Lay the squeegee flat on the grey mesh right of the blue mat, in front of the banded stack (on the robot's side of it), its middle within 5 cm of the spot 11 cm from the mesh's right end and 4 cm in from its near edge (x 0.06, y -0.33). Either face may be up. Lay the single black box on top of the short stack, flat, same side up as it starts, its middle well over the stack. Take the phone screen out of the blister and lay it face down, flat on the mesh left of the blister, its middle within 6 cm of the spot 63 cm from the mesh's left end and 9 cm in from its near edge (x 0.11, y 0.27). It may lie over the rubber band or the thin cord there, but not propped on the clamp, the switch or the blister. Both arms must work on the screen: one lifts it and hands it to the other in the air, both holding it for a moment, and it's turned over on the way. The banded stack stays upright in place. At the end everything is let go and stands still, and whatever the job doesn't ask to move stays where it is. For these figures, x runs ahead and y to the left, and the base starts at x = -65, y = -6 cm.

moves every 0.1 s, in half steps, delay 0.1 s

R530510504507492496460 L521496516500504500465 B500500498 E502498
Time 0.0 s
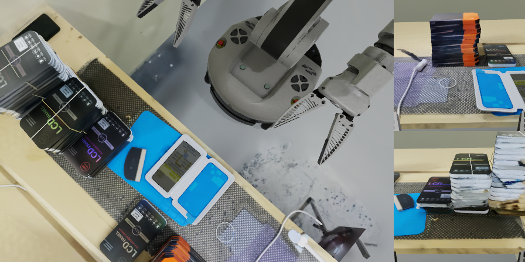C580 R478648340442547433426503567119e589623452 L564641265439540431426503567119e675623376 E500527

R558520506515482493460 L543492529500508500465
R549516505513486494460 L541502523502506499482
R543516508513486494485 L545504528502506499500
R559518505516482494493 L553498537501510502500
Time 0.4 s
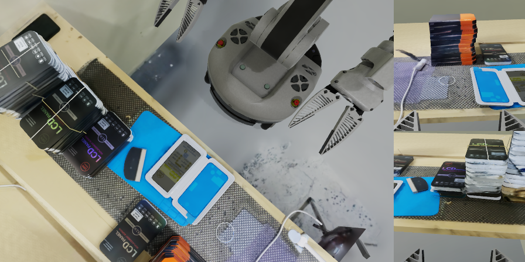C580 R487651341450555433420501560062e586624454 L570639269436540434429503570082e682625378 E500527

R562518508518482493500 L562498539502510499500
R562518508518480493500 L564500540502510499500
R563518506518480493500 L563498543502510499500
R559518507518482493500 L563500543502510499500
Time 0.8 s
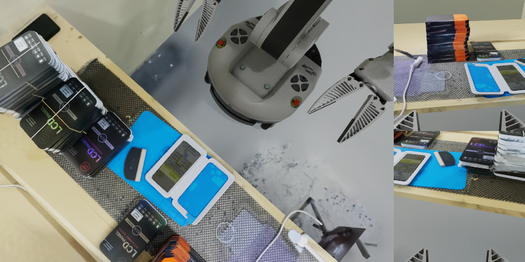C580 R500656342462565434413499549059e581623456 L582637276432540439434502575082e694627382 E500527

R561516506516482491500 L562500544502510499500
R554518514520482493500e370458554 L562500544502510499500
R551520522523482493500e375448544 L556500541502510499500
R535516528520486496500e400454534 L536504527502508499500
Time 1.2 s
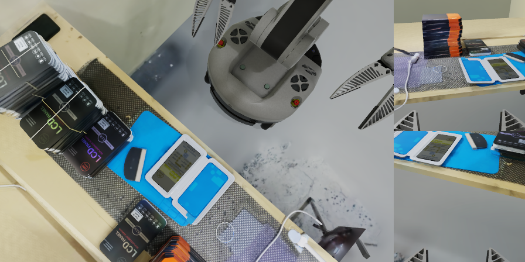C580 R513659341474572435407501538059e571621460 L594635284427540444439501579082e706627386 E500527

R523512527519488497500e423458521 L530504522502506499500
R510508521514492498500e447466509 L530500522
R509502508509494498500 L527500522500504500500
R512502505507494499500 L521502521500506500500
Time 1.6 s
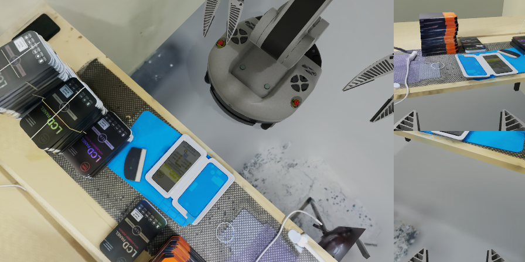C580 R520662344482579442405500530059e558614464 L600635288426540446442501581082e713626390 E500527

R517504504504494499500 L519500516
R511504504504496499500 L515500511
R513504502e478482505 L512498511500504500500
R510502502504496499500e475480508 L511498509e521490500
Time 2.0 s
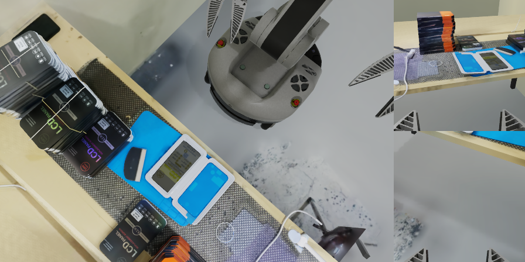C580 R524663345485581444404501526059e555612463 L603635291424540448444501583082e718625392 E500527

R498498501 L511498509
R503498497503496500500 L514500507502502499500
R510502499e480482507 L510500505
Re481484508 L504502505
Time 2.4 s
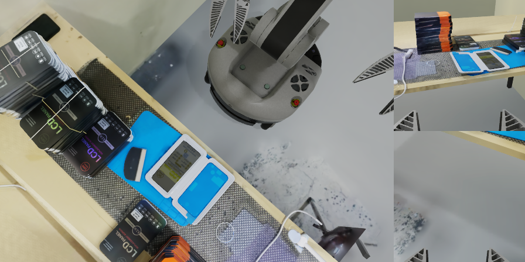C580 R526664345487583445403501524059e552609464 L605634292424540450445500584082e721624392 E500527

R486494499 L501502504
R496496498
hold
hold
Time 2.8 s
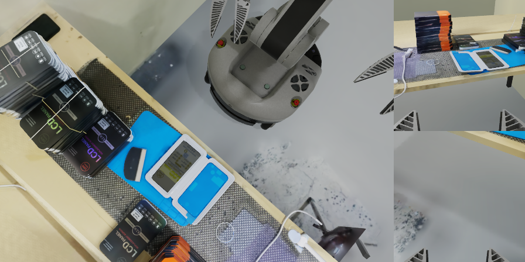C580 R525664345487583446403500524059e550608465 L606634292423540450445500584082e721624392 E500527

hold
hold
Re479482513
Re460464527
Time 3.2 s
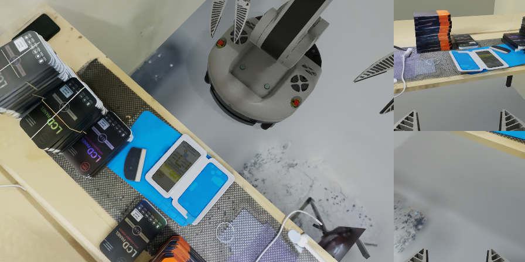C580 R526664345488583446403501523059e549607465 L606635293423541450445500584082e721624392 E500527

R483492499e449450530
R483492499e450442527
R490496501e448436529
R488496505e448428529
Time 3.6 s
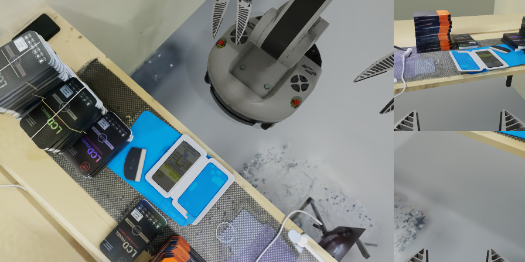C580 R527664345488583446402500522059e543601469 L606635293423541450446500584082e721624392 E500527

R485498507e450420527
R485500510500506497500e453414525
R486504512500506497500e453406522
R490508513e455396518
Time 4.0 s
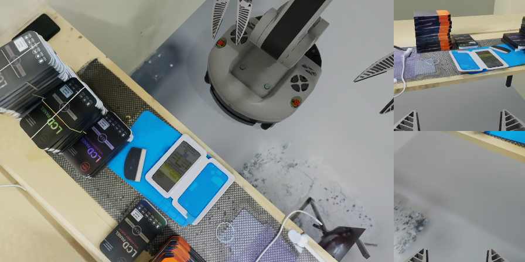C580 R527663343487582445402500522059e536590471 L606635293423541450446500584082e721624392 E500527

R487510516500506497500e460402518
R481512521502506496500e466418519
R477512525503508497500
R472512526503510497500
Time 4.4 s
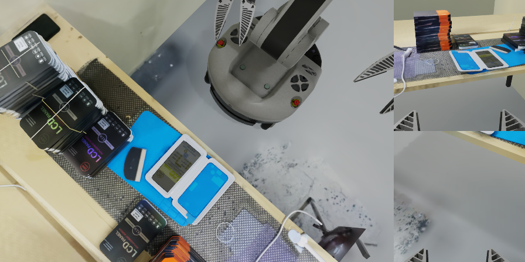C580 R528662342488582444402500520059e533583471 L606635293423541450446500584082e721624392 E500527

R481522530503508497500e483458520
R485528531503508495500e483460520
R478516527502508496500
R475518529502510496500
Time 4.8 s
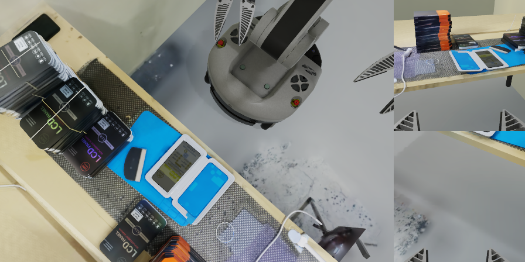C580 R528661341488582444402499520059e531579471 L606635293423541450446500584082e721624392 E500527

R479526534505510496500
R487522527505506496500
R494524524
R497522518
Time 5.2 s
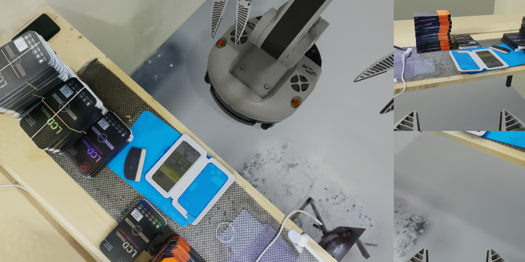C580 R526661343487582444403501523059e531577473 L606635293423541450446500584082e721624392 E500527

R499514511
R499510508
R500506506
R503504503
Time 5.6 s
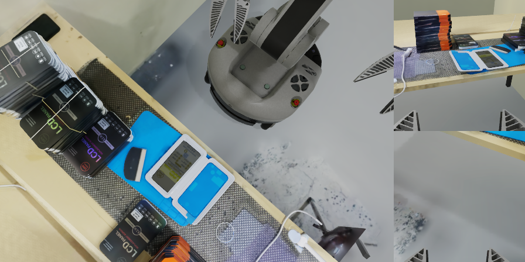C580 R525663345487583445403501524059e530577473 L606635293423541450446500584082e721624392 E500527

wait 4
B505500500
B510501499
B515501499
B519501500
B521501500
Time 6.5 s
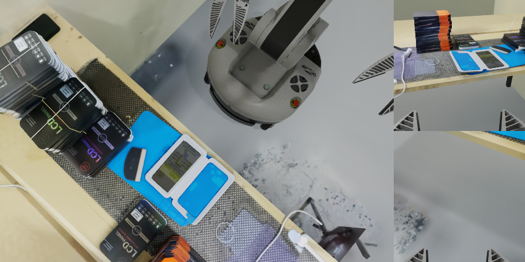C580 R525664345488583446403501524059e530577473 L605635292423541450446500584082e720624392 E500527

B521502500
B522502500
B522502500
B522502500
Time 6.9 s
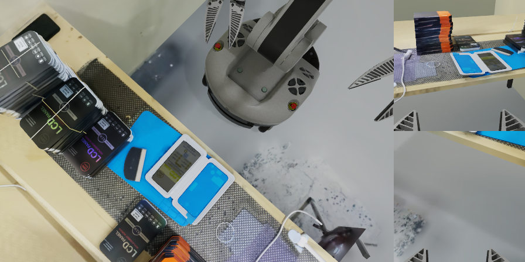C580 R521664341488583446403501524059e526577469 L602635288423541450446500584082e717624388 E500527

B522502500
B522502500
B522502500
B522503500
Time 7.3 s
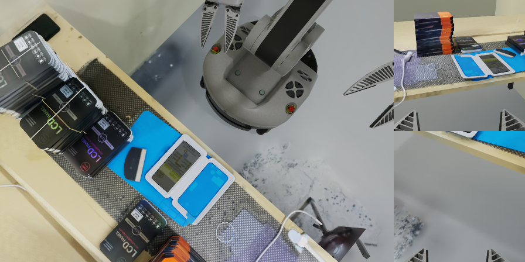C580 R518664337488583446403501524059e523577465 L599635284423541450446500584082e714624384 E500527

B522503500
B522503500
B522503500
B522502500
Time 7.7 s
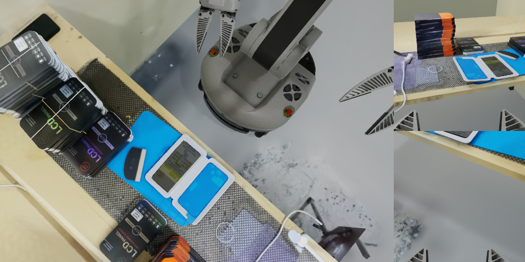C580 R515664333488583446403501524059e520577461 L596635280423541450446500584082e711624380 E500527

B522502500
B522502499
B522502500
B522503500
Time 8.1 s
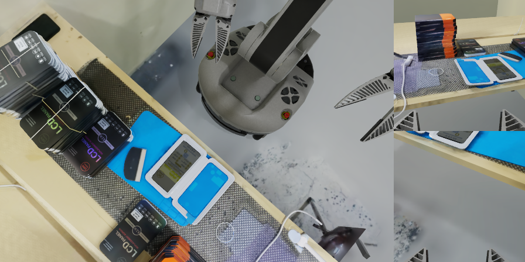C580 R512664329488583446403501524059e517577457 L592635276423541450446500584082e708624376 E500527

B522503500
B522503500
B522503500
B522502500
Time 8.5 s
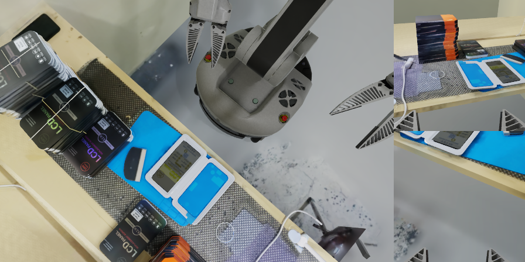C580 R509664325488583446403501524059e514577453 L589635272423541450446500584082e705624372 E500527

B522502500
B522502500
B522502500
B522503500
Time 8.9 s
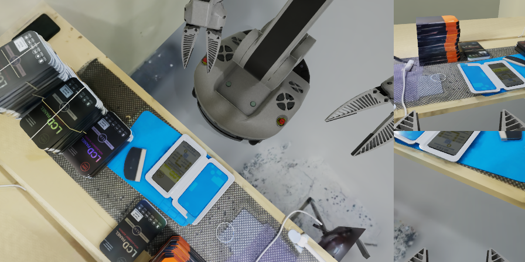C580 R506664321488583445403501524059e511577449 L586635268423541450446500584082e702624368 E500527

B522503499
B522503500
B522503500
B522502500
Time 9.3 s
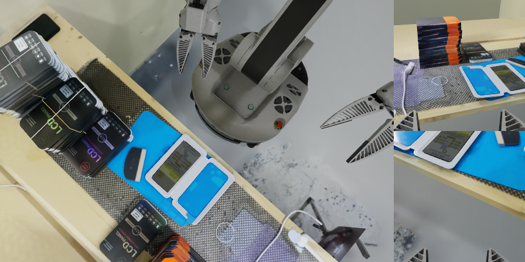C580 R503664317488583446403501524059e508577445 L583635264423541450446500584082e699624364 E500527

B522502500
B522502500
B522503500
B522503500
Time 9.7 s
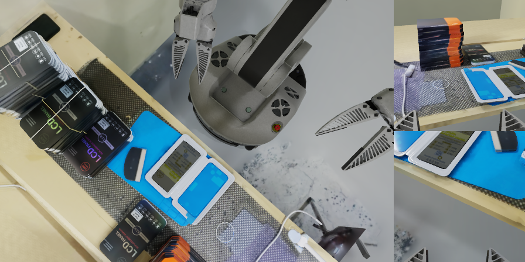C580 R500664314488583446403501524059e505577442 L581635261423541450446500584082e696624361 E500527

B522503500
B522503500
B522502500
B522502500
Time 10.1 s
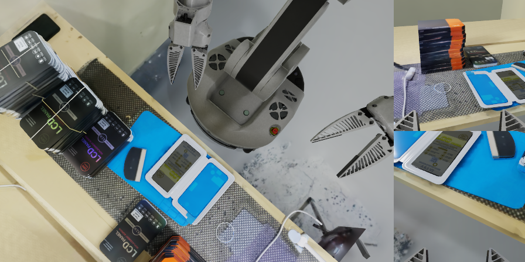C580 R497664309488583446403501524059e502577437 L577635256423541450446500584082e693624356 E500527

B522502500
B522502500
B522503500
B522503500
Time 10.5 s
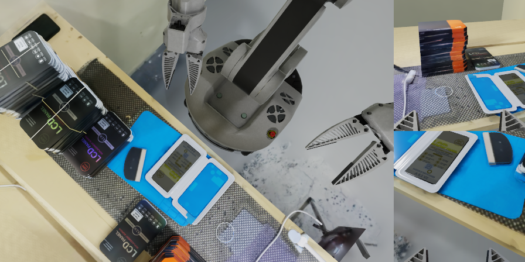C580 R494664305488583446403501524059e499577433 L574635253423541450446500584082e689624352 E500527

B522503500
B522503500
B522502500
B522502500
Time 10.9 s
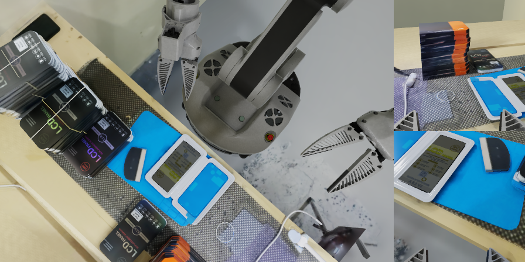C580 R491664301488583446403501524059e496577429 L571635249423541450446500584082e686624348 E500527

B522502500
B522502500
B522503500
B522503500
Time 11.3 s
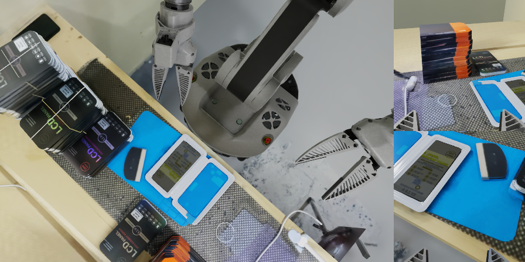C580 R488664297488583446403501524059e493577426 L568635245423541450446500584082e683624344 E500527

B522503500
B522503500
B522503500
B522502499
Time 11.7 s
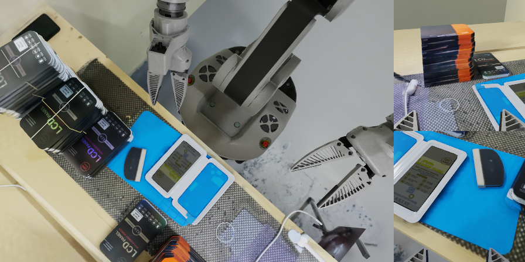C580 R485664294488583446403501524059e490577422 L565635241423541450446500584082e681624341 E500527

B522502500
B522502500
B522502500
B522503500
